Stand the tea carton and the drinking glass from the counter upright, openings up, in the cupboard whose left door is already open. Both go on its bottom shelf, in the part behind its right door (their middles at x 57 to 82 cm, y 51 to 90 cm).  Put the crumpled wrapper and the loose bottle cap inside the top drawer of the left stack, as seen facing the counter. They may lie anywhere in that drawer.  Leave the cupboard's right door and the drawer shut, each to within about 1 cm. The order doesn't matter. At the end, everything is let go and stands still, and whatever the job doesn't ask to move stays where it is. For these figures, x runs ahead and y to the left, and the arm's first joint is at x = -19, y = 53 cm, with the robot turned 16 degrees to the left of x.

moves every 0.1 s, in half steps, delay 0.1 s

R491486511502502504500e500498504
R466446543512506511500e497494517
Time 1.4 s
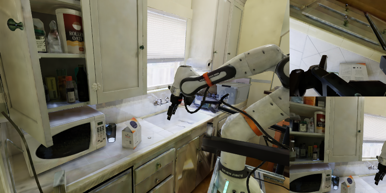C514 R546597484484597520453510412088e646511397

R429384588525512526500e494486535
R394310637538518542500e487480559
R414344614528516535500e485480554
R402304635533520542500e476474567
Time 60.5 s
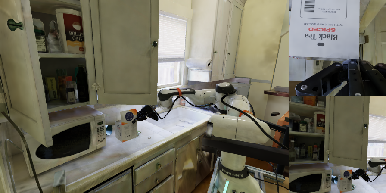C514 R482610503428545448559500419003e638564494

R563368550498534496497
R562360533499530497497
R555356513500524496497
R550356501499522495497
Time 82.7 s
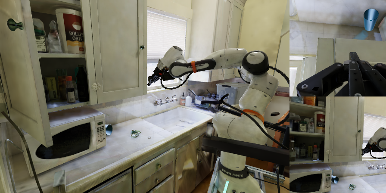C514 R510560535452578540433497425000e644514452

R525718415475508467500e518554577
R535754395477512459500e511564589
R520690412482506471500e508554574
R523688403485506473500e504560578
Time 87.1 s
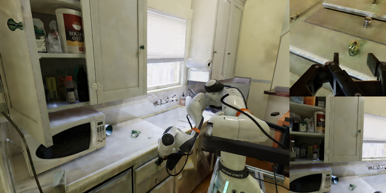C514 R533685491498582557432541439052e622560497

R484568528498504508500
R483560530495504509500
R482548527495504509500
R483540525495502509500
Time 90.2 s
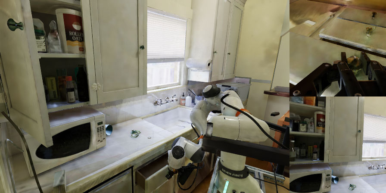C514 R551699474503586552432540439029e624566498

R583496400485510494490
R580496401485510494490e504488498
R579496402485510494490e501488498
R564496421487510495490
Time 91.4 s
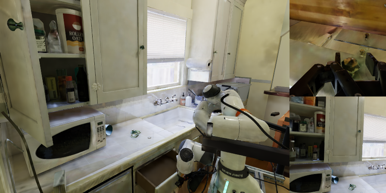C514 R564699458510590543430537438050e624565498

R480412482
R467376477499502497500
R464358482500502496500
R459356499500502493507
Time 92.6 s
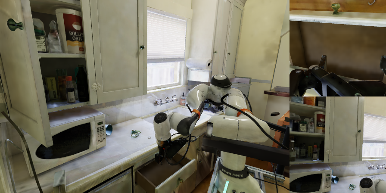C514 R536656458516594531427532439088e624551494

R507492504500498493500
R510494503500498493500
R511494504500498493500
R507492504500498493500
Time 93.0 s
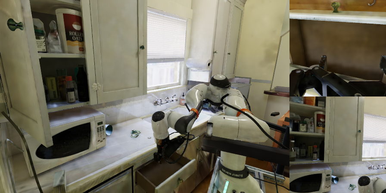C514 R535655458518594530428533439088e622551494

R502492504
R499494502
hold
hold
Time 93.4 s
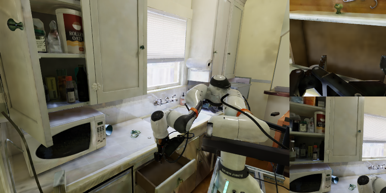C514 R536654459520593530429535438088e622552494

hold
hold
hold
R483496525500510504500
R465490549499518509500
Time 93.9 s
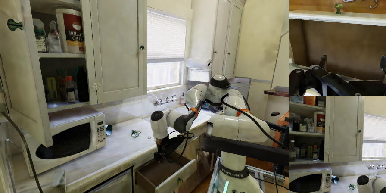C514 R536654459520593530429535438088e622552494

R451486569498528512500
R460492553498524511500
R459492555496526511500
R457494556495530513500
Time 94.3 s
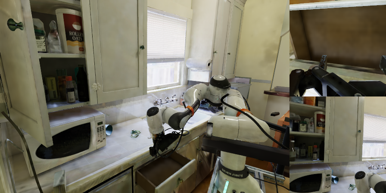C514 R529652468519594529423533445088e622552494

R450494563494534515500
R443494571493538517500
R440496572494538519500
R438500568494538519500
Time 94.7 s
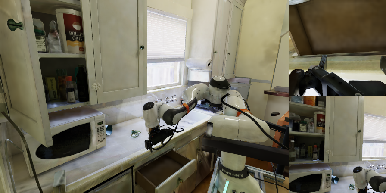C514 R523649478518595526414528457088e622554495

R436500567494538519500
R433500568494538519500
R434498566495536518500
R433498568496536519500
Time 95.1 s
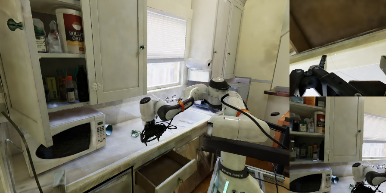C514 R515646490515597521406521473088e622556496

R430496570495538520500
R433498568496536519500
R432496570498538520500
R433496572497538521500
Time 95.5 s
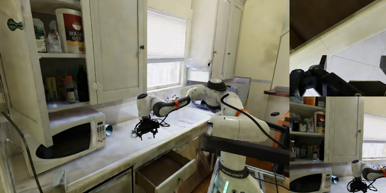C514 R507644501511598518402514489088e619558497

R435496569498536520500
R433494572500536521500
R431494576500538521500
R434494571500536521500
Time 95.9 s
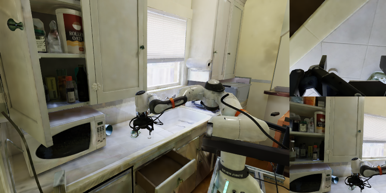C514 R500642511507599515400506506088e616560498

R434492575501536522500
R434492575503536523500
R438492573504534521500
R449496556504524516500
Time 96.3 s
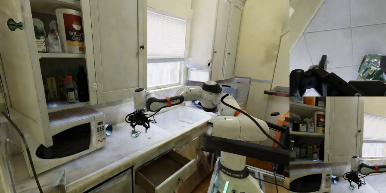C514 R493640521502599513403499522088e612562498

R454496552505522515500
R457496547505520515500
R459496548508518514500
R462496545508516514500
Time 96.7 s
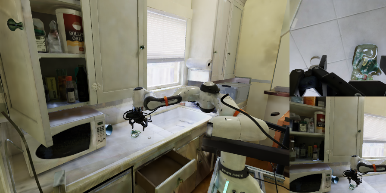C514 R489639526499599513405495532088e609564498

R465496540509514512500
R467496537509512512500
R468496535509512512500
R468496535509512512500
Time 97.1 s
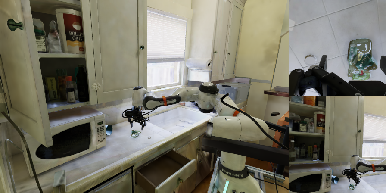C514 R486638530497599513408492538088e607564498

R470496536508510509500
R473498531508508509500
R476498526509506508500
R478498522509506508500
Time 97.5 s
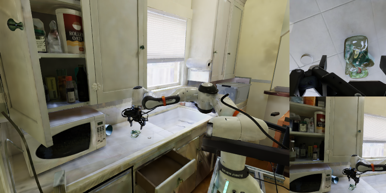C514 R485638532496599513409490541088e606565498

R480498519509504508500
R482498520509504508500
R482498520509504508500
R487498515506502506500
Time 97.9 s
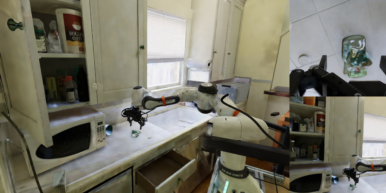C514 R484638533494599515410489542088e606565498

R492498509
R496496507
R498496503
hold
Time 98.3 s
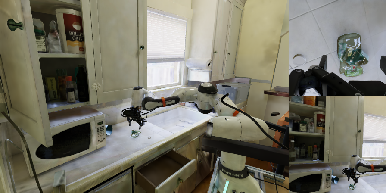C514 R482638535492598516410486542088e606565498

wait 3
R503498502
R501524505501494498500
R498550508501486498500
R496568511501486498500
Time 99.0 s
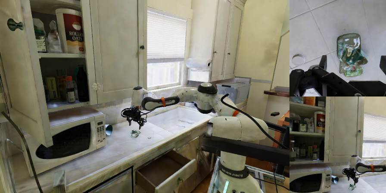C514 R482639535492598517410486541088e605566498

R492572509500486500500
R489562507499488502500
R486552504496490502500
R487544502496492502500
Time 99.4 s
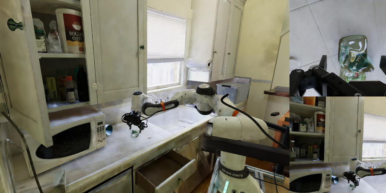C514 R482649537493598519408486537088e604568499

R488536500495494504500
R489532498495494504500
R489526498494496503500
R489526498495496501500
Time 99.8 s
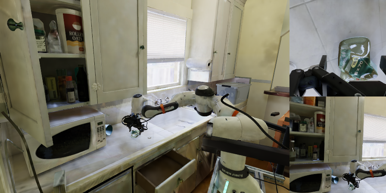C514 R482653538493598519408486537088e604570499

R488526498496494502500
R488528498496494502500e493514500
R489526496496494502500e493512500
R491520495495496501500
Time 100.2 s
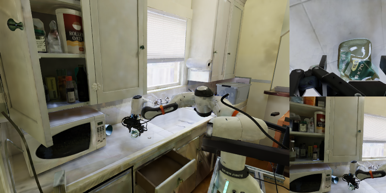C514 R481656539492598519408486537088e603571499

R494512494495496501500
R494506494495496501500
R495504493495494501500
R496506491495494501500
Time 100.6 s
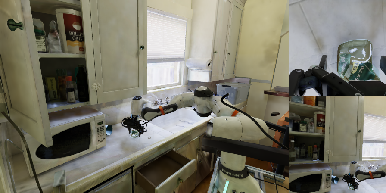C514 R481657539492598519408486536088e602572499

R496506491495496501500
R496506491495498501460
R497506494496498502460
R498504496497500501460
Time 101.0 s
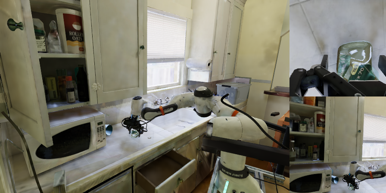C514 R480657538492598518407486535079e602572499

R499502497497500501460
R499498497500500500460
R502494497500500500460
R501494498500500500460
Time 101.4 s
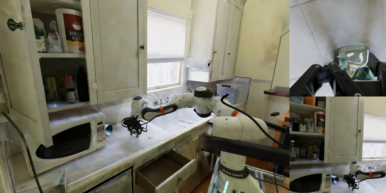C514 R480658538491598517407486535053e602572499

R501494498500500500460
R501494498
R503494499
R503494499
R503494499
R503494499
R503496499
R505498499
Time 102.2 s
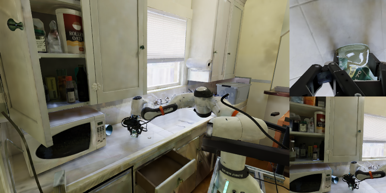C514 R480657538491598517407486535052e602572499

R505498499
R505498499
R505498499
R505500499
R504500498
R504500498
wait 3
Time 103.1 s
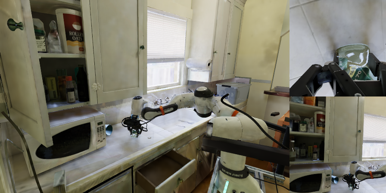C514 R480657538491598516407485535052e603572499

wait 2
R506482494
R508466486
R519456463499502497490
R531452442
R534460441
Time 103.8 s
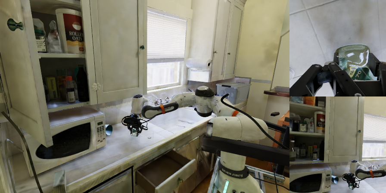C514 R481653535490598515407486534052e605571499

R542470432502504497490
R547478426503506495490
R549482418501506494490
R539488440502506497490
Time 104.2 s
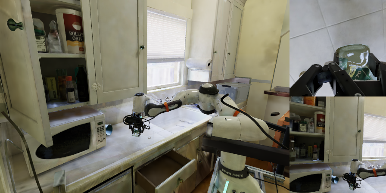C514 R485648524492599515407487535052e610566499

R539490437502504497490
R541492433502506497490
R545490422502506497490
R536492442
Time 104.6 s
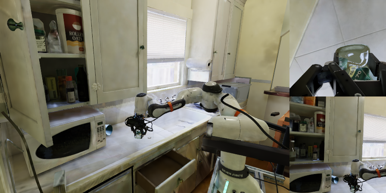C514 R491647514494599515407489536052e614563498

R537492440
R539494437501506498490
R544494424499506497490
R533494443
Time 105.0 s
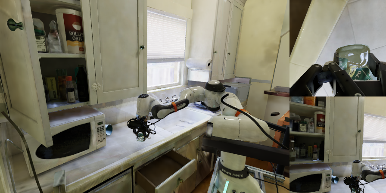C514 R496647501495599514408490537052e619560497

R534494441
R536494438
R540496426501506498490
R532496444
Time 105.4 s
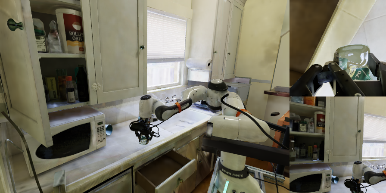C514 R501647492496599514408491537052e622558497

R533496443501506498490
R533496438501506498490
R537496427501506498490
R529496445
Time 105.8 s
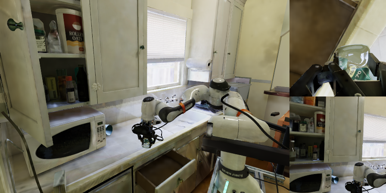C514 R506647482498599513408493539052e624557496

R530498443
R532498440500506500490
R537500427500506500490
R529498445
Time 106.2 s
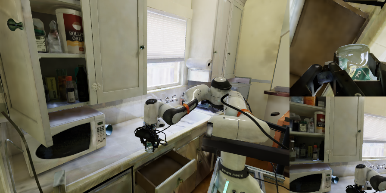C514 R511648471499599513408494539052e625555495

R530500443500506500490
R533502443500506500490
R537504431500508500490
R527502449500506500490
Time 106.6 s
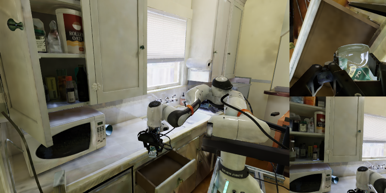C514 R516649461500599512409495540052e626554495

R530506448500506500490
R534512445500508500490
R532514449500508500490
R528524468501508503490
